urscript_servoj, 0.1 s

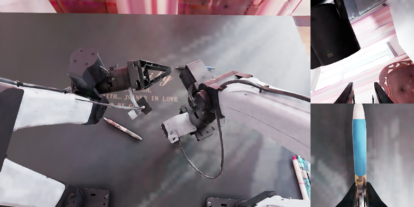R joints 28 92 50 -45 -6 -91, 224 -92 26, 0 12 -99, 87 49 6, 9. L joints -15 100 33 67 61 116, 321 -6 179, 25 -97 0, 42 11 -90, 21. Camera 59 -11 557, 41 6 -91, 7 -100 -3
servoj([0.4889, 1.5984, 0.8684, -0.7852, -0.1059, -1.5951]) # right
rq_move(232) # right
servoj([-0.2590, 1.7456, 0.5708, 1.1659, 1.0665, 2.0276]) # left
rq_move(199) # left

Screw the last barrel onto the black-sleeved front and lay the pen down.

servoj([0.4550, 1.6038, 0.8449, -0.8188, -0.0008, -1.5982]) # right
rq_move(255) # right
